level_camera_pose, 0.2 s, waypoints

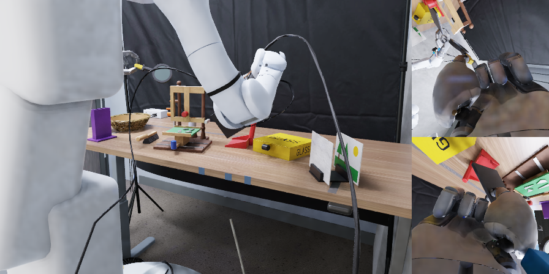R 118 168 1196, -26 94 23, -35 13 -93, 0, tips -39 -163 227, -40 -174 232, -20 -146 137, 1 -147 132, 19 -153 122. L -274 14 1268, 93 34 13, 27 -88 38, 12, tips -30 159 229, -30 179 230, -8 146 136, 12 148 131, 31 154 121. Camera 336, 0 23 97, 100 -1 0
R529542549474594523465513407000t500500500i500500500m500500500r500500500l500500500 L432504567593534513527412538012t500500500i500500500m500500500r500500500l500500500

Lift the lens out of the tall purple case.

R531541554458587524464508407000t499502501 L435502564595530509524411539000
